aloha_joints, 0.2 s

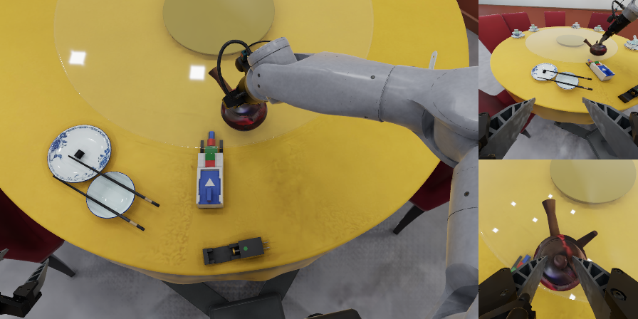R joints -5 -61 -20 -76 121 35 -31, 560 -81 118, 40 14 -90, 34 -94 0, 41. L joints -13 52 34 -121 -45 13 -38, 250 389 189, 73 -32 -60, -40 -92 1, 81. Camera 104 19 856, 37 -7 -93, -19 -98 0
[-0.221, 0.908, 0.597, -2.111, -0.782, 0.226, -0.664, 0.98, -0.095, -1.061, -0.354, -1.326, 2.120, 0.603, -0.540, 0.50]

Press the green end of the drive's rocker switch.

[-0.221, 0.908, 0.597, -2.111, -0.783, 0.226, -0.664, 1.00, -0.058, -1.015, -0.342, -1.412, 2.161, 0.615, -0.592, 0.45]
